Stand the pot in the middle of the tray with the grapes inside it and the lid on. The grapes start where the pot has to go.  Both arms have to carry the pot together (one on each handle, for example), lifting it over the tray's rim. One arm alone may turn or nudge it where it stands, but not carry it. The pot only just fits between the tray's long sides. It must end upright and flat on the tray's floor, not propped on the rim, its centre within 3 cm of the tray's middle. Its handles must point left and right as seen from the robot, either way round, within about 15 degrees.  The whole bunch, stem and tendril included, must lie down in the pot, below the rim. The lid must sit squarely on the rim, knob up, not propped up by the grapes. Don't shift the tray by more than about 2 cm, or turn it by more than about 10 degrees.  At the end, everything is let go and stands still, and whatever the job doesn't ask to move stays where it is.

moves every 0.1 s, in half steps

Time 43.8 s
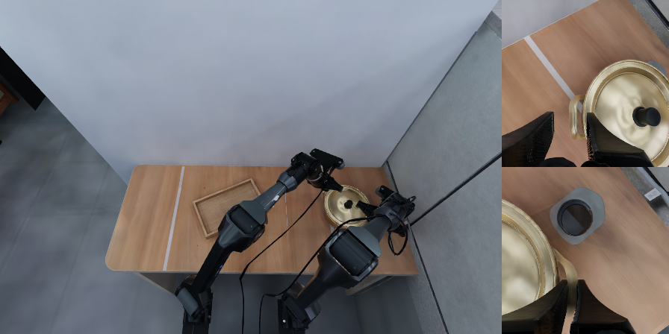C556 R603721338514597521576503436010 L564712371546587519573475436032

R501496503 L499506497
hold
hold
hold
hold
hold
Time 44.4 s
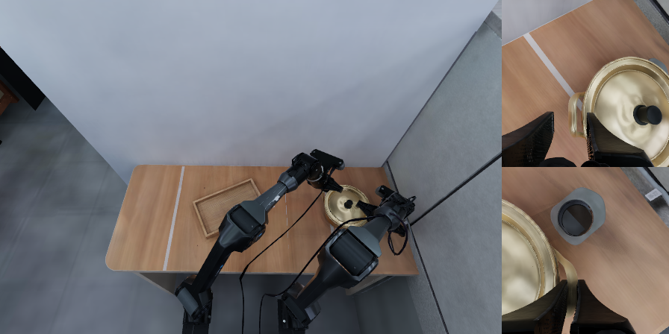C556 R603721338514597521576503435010 L564713370545587518573475437032

R502498501500500500490 L506508502
L511516505500502500500
L513518506
L511516505
L508514503
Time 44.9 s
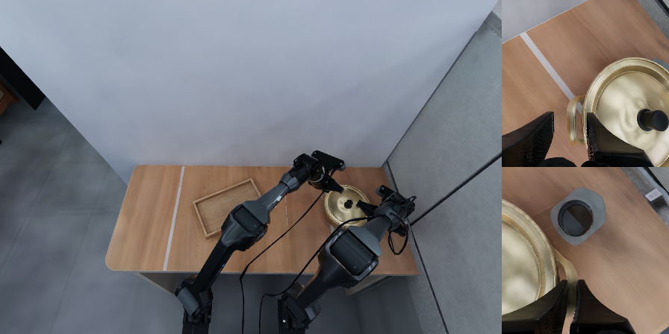C556 R603721338513597521576503435010 L566716371545588518573475437032

L508512503
L508514503
L508514503
L507510504
L507506504
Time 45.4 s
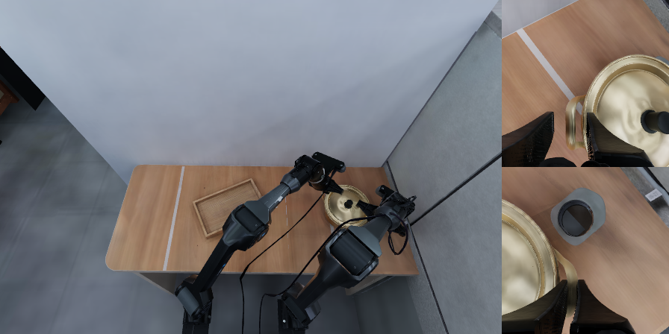C556 R603721338513597521576503435010 L566718371544588517573476437032

L505504503501502498492
L505504503501502498492
L505504503501502498485
L503500502502502497485
L503496502502500497488
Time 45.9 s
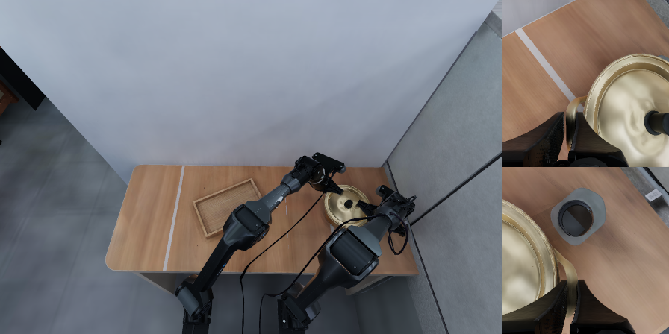C556 R603721338513597521576503435010 L566719371544588517573476436013

L503496502501500498491
L500496500500500500493
L500496500500500500495
L500496500500500500495
L500496500
L500496500
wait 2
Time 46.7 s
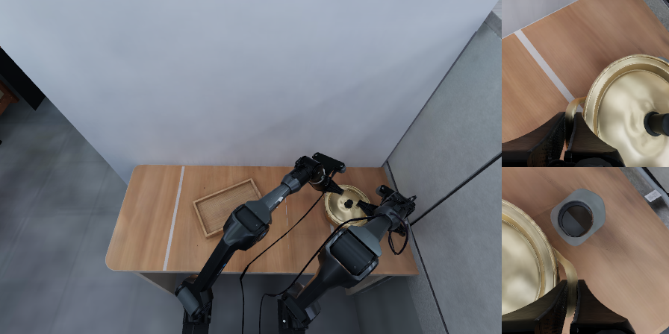C556 R603721338514597521576503435010 L567719372545588518573476436010

R498486499 L498486499498500499491
R497472501498500499491 L497476501
R493442503496498495491 L492452502496500495491
R489418505494498491491 L488434504496500492491
R466430508496494492491 L460446499496496492491
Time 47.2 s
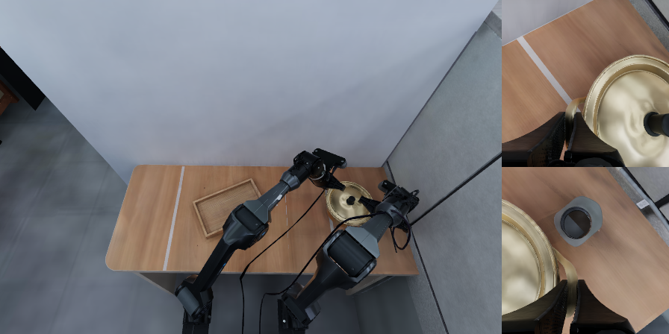C556 R603712339515597520577501436010 L566712372547587517573473437010

R443452513496488495491 L433462496496490495491
R432472515498486496491 L417478495497488498491
R430488516498484496491 L414492496498486499491
R430496516499484497491 L412500494501486498491
R428500517499482497491 L412504492501484498491
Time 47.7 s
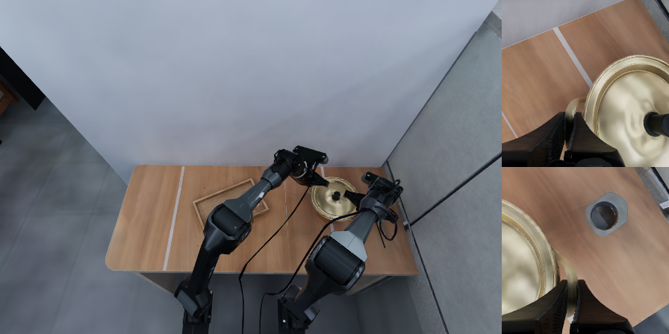C556 R590707342514597520582499443010 L551708371546587519578471444010

R450500514499486497491 L436502496501488498491
R448500516502488497491 L437502497501490498491
R443500517502486497491 L429500498504488498491
R433500518502484497491 L417502495504486498491
R448500516502486497491 L437502497504490498491
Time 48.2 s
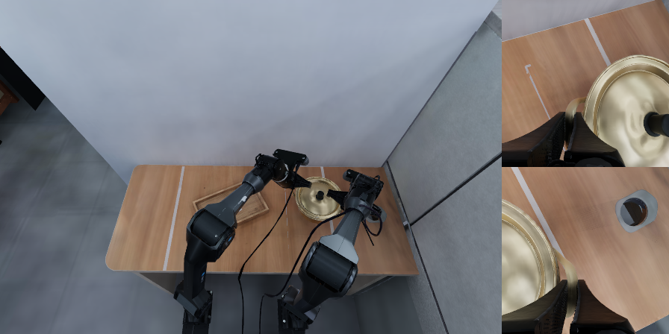C556 R576707345512597521588499453010 L534708370544587524584471454010

R446502517502488497491 L436500498503490499491
R440502518501486498491 L427502497503488499491
R432502519501484498491 L415504494503484499491
R448502516501486498491 L437502494503490499491
R447502515502488497491 L437502494503490499491
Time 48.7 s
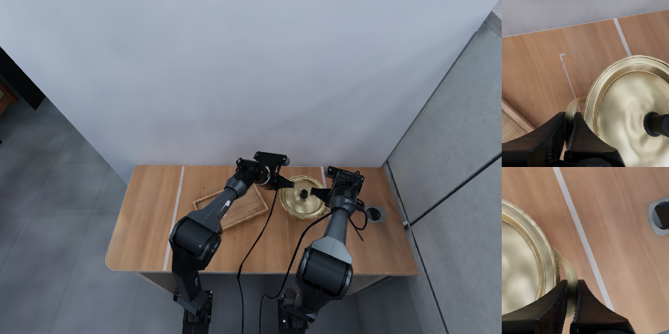C556 R564707348510597522592499462010 L520708369541587529588471462010

R440502515502486497491 L428502496503488499491
R430502518502484497491 L416504492503486499491
R447502518502486497491 L438502495503490499491
R447502518502486497491 L438502495503490499491
R440502518502484497491 L430502494503486499491
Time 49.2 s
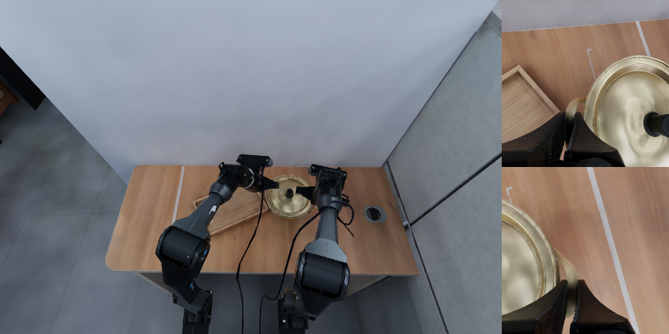C556 R552707351508597523596499470010 L506708368539586533591470471010

R429502520502482497491 L417504491503484499491
R447502515502486497491 L438502492503490499491
R446504517502486497491 L438502492503490499491
R439504519501484498491 L430504494503486499491
R427502523502482497491 L418504489503484499491
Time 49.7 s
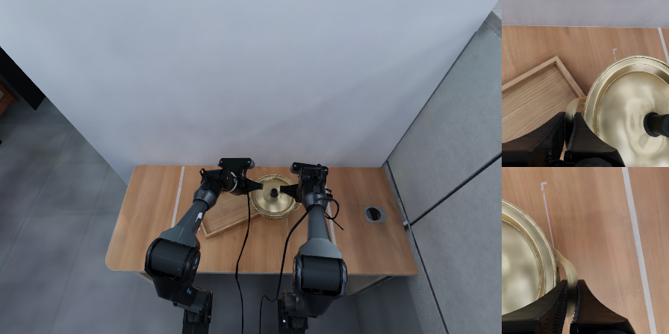C556 R539707354506597524598499480010 L491708366535586536593470480010

R449502519502486497491 L440504493503488499491
R445502521502486497491 L440504493503488499491
R437504523501484496491 L430504494503486499491
R425504527499482497491 L417504491503484499491
R417504527499480497491 L411504489502484501491
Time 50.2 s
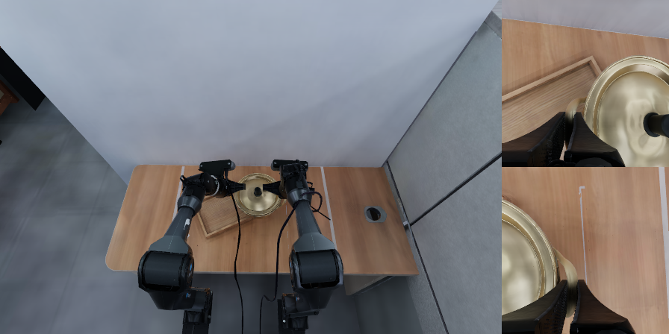C556 R525707359503597526600499491010 L476708365531586541595470490010

R417504524499480497491 L412504487500484500491
R421506522499482497491 L416506485500486500491
R448506513498488496491 L444506487500490500491
R457506510498488496491 L454506486500492500491
R460506509498490496491 L457506488498492499491
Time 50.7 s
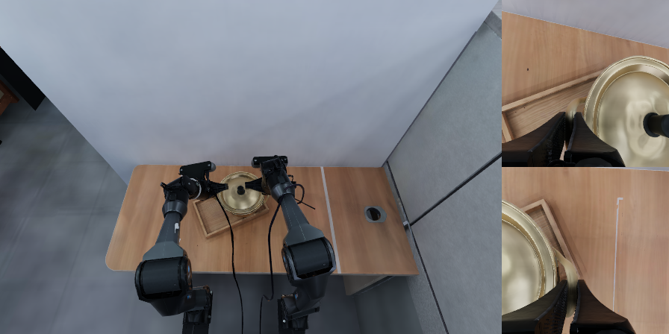C556 R512707362501596526600499501010 L463708364527585545595470499010

R460506509498490496491 L457506488498494499491
R466506508498490496491 L462506489500496500491
R474506507498492496491 L472504488500496500491
R479506506498492496491 L479504488
R483504503498494496491 L483504489498498499491
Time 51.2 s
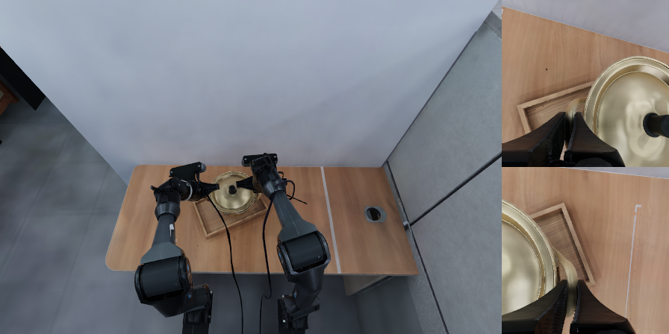C556 R504707364499597526600499506010 L455708363525585546595470505010

R483506503498494496491 L483506489
R484506502498494496491 L485506490500500500491
R485506504498494496491 L485506490
R489506502498496496491 L489504491500500500491
R494506501 L494504491
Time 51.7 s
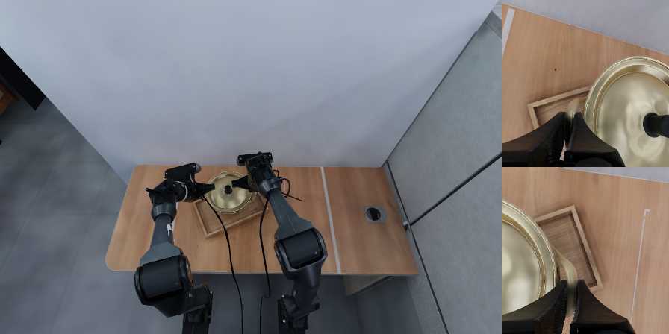C556 R501707365498597526600499509010 L451708363524585547595470508010

R498506499 L501504491
R503506499 L503504492
R504506498 L503504492
R504506498 L501504491
R503506499 L503504492
R503506499 L502502494
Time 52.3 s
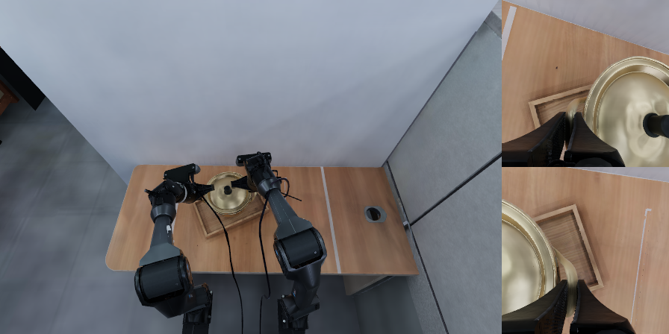C556 R500707365499597525600499510010 L451709362524585547595469509010

R503504499
R504504501
R503502502
R503502502
R503502502
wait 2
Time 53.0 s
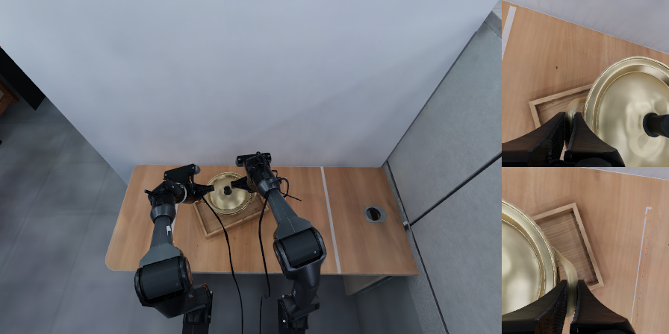C556 R500708365499597525600498509010 L451709362524585547595469508010

hold
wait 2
R502508501 L500508500
R500516500 L500518500498500499491
R500528500499498497491 L501530498
R500534500 L499538497496500499491
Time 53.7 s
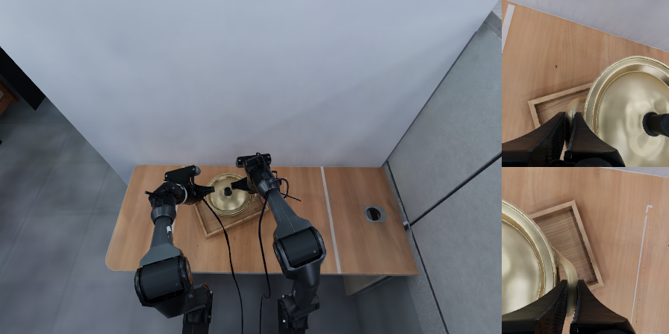C556 R500710364500597524600498509010 L451711362524585547595469507010

R499534502 L498538499
R499532502 L500534500
R501526503 L500530500
R501524503 L500528500
R501520503 L502526501
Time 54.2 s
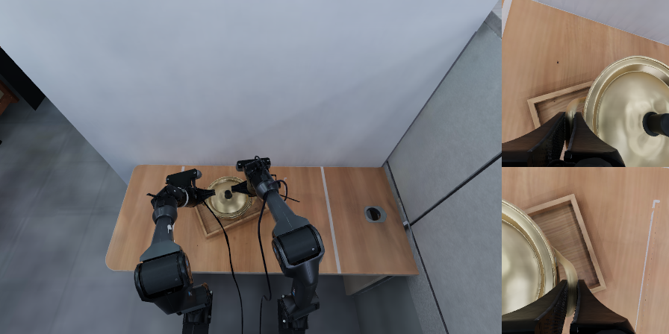C556 R500715364500597523600498509010 L451715362524585547595470507010

R501520503 L502526501
R501522503 L502526501
R502520501 L500524500
R502514501 L501520498
R502508501 L501514498
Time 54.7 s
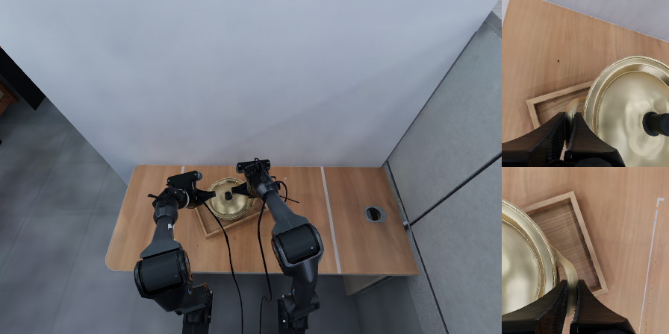C556 R500717364500597524600498509010 L451718362524585547595470507010

R502506501 L500512500
R502506501 L500512500
R500506500 L500510500
R500504500 L501510498
L501510498
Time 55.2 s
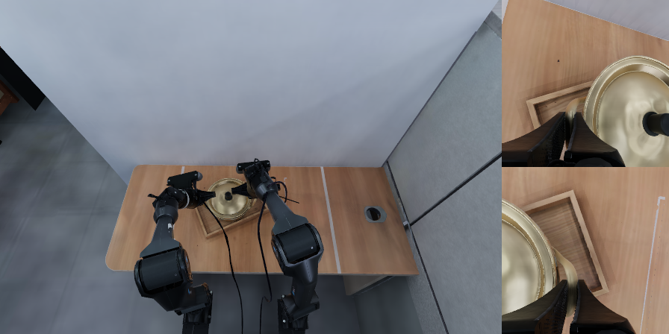C556 R500718364500597524600498509010 L451718362524585547595470506010

L501508498
L500504500
L500504500
hold
hold
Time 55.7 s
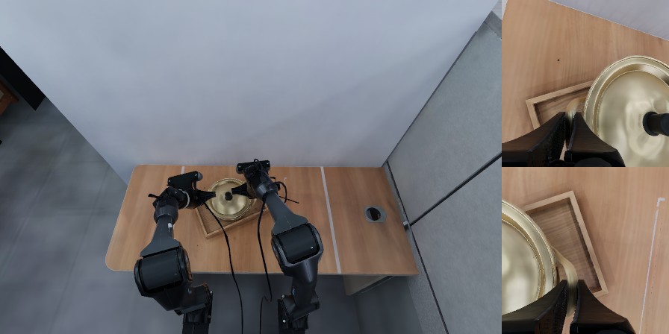C556 R500718364500597524600497509010 L451719362524585547595470506010

hold
R501500498500500500514 L500502500499498497514
R501500498498500499511 L500502500499500497511
R501500498498502499508 L500502500498500499508
R497500493496506502500
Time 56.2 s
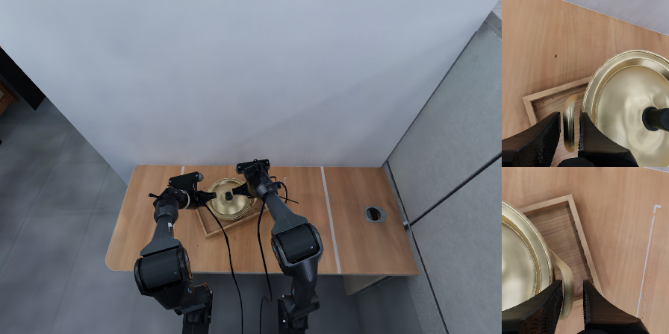C556 R501718365502597526599495513020 L452720361525586545595469505020

R496500492497506505500 L498498503
R496500492497506505500 L495496504
R496488492498506503500 L494486501
R497476491 L495476497
R505450489499502502516 L489450491501498498515
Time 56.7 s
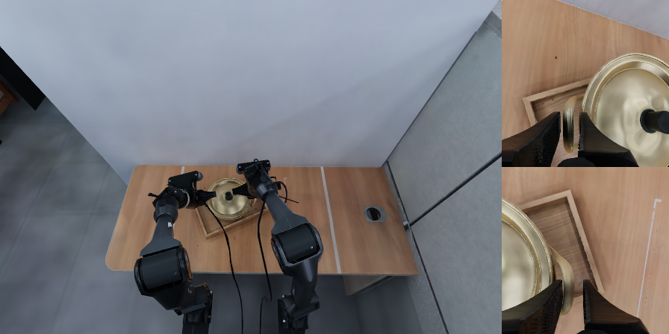C556 R501717364502597524599495510024 L452718361526586545595468507023

R511422488501500503516 L479428484502500501515
R527416484502500501526 L464422481502500501526
R544424484502500501518 L455428482501500503518
R543444486502498501516 L458446484501500503517
R535460487502498501508 L464460488501502503509
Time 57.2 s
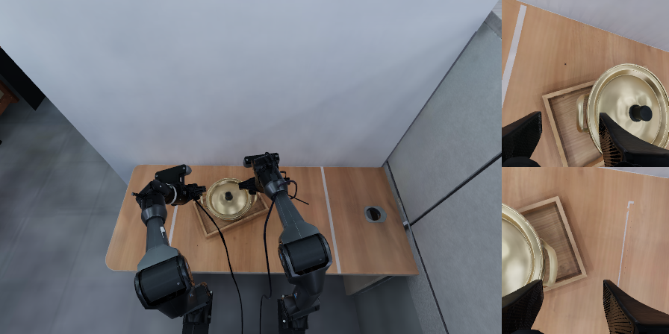C556 R508705362502597524600496509058 L445705359526585545594467508057

R517474492 L479476491501502503505
R505482496 L490486493
R498488499 L494492494
R498488499 L495494497
R497488501 L495494497
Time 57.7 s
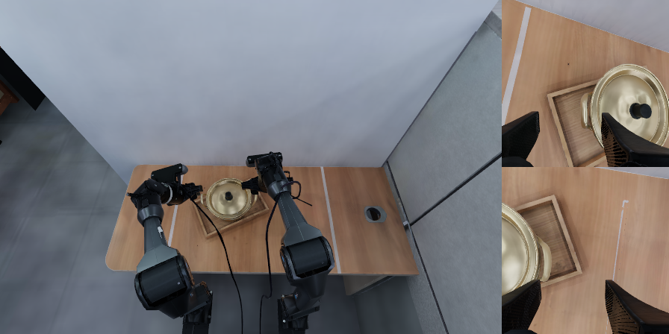C556 R509703361502597524599496509060 L443704358526585545594467508060

R497488501 L497494498
R498490499 L498494499
R498494499
hold
hold
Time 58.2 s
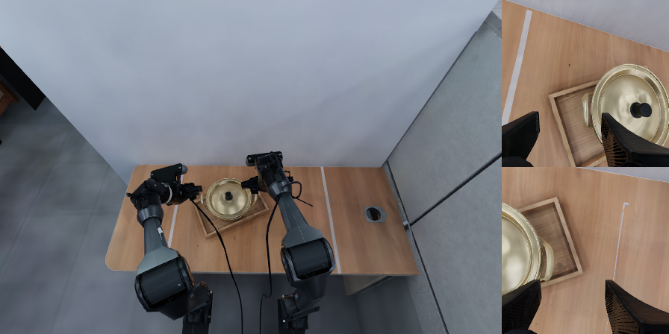C556 R509702361501597525599496510060 L443703358526585545595468507060

hold
hold
hold
hold
hold
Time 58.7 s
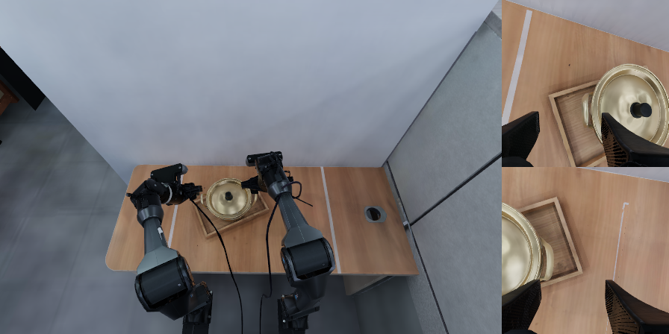C556 R509702361501597525599496510060 L443703358526585545595468507060

hold
hold
hold
hold
hold
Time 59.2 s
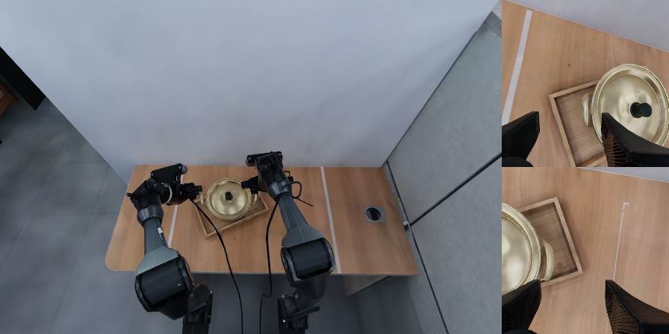C556 R509702361501597525599496510060 L443703358526585545595468507060

done
